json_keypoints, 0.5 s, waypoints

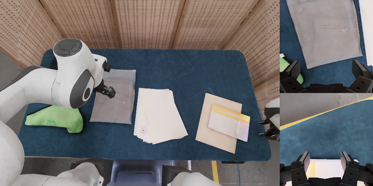R 312 -631 74, -1 1 -100, -97 25 1, 52. L 377 182 229, 0 0 -100, -23 -97 0, 85. Camera 154 -17 858, 36 4 -93, 9 -100 -1
{"right": {"points": [312.6, -631.7, 194.3, 346.6, -639.9, 74.1, 277.2, -621.7, 74.6]}, "left": {"points": [377.1, 182.8, 349.2, 364.9, 131.5, 229.4, 389.3, 233.4, 229.0]}}

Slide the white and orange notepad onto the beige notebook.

{"right": {"points": [320.3, -625.7, 164.4, 355.0, -635.6, 44.4, 285.5, -617.3, 44.3]}, "left": {"points": [377.0, 183.1, 349.1, 364.7, 131.8, 229.3, 389.2, 233.5, 229.0]}}
